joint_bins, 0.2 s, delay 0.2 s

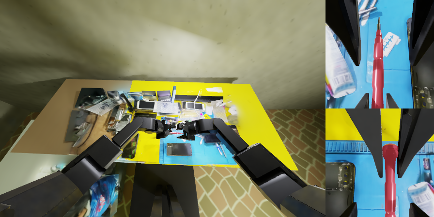R joints -6 25 30 -87 -9 62 30, 382 -75 88, 0 66 -75, 100 -2 -2, 47. L joints 12 -15 -41 81 8 -54 -31, 389 -27 81, -2 -69 -72, -100 2 1, 15. Torso joints 0. Base. Camera 218 24 677, 50 0 -87, 0 -100 1

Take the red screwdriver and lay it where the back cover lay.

128 131 127 127 120 130 133 203 135 116 125 124 121 114 153 23 128 128 128 128
